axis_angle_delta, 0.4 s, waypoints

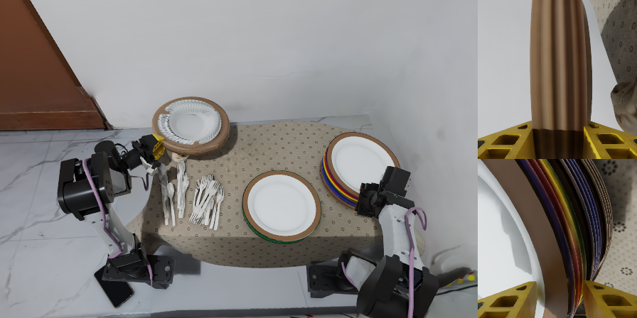R 241 -380 95, 49 -5 -87, -85 20 -49, 33. L 381 288 138, 69 -72 -8, -7 4 -100, 29. Camera -159 19 965, 51 1 -86, 5 -100 2

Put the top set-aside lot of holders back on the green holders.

right position: 0.1 0.1 2.5; rotation: 0.56 -0.61 0.56 0.9; gripper: 0.0
left rotation: -0.24 0.23 -0.94 0.1; gripper: 0.0
